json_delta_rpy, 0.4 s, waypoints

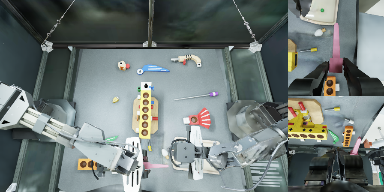R -137 -60 226, 6 68 -73, -100 3 -6, 0. L -189 23 206, -14 -32 -94, -99 -2 15, 22. Camera -146 29 828, 32 1 -95, 1 -100 0

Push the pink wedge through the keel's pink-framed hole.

{"right": {"position": {"x": 54.4, "y": 9.2, "z": -30.1}, "rotation": {"roll": 1.8, "pitch": -11.4, "yaw": -2.1}}, "left": {"position": {"x": 0.0, "y": -1.1, "z": 4.2}, "rotation": {"roll": -0.1, "pitch": 0.1, "yaw": 0.1}, "grip": 0.00}}
